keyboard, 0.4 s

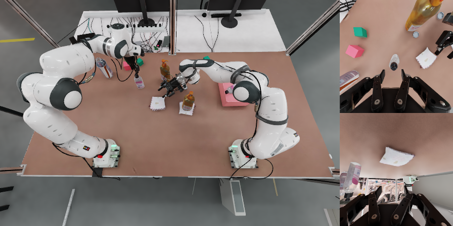R -88 920 523, -80 39 -45, 49 0 -87, 72. L -289 816 675, -1 100 -1, 70 0 -72, 55. Camera 1051, -1 93 36, 100 1 0

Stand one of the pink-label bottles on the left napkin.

R> x1 L> a2 f32 s1
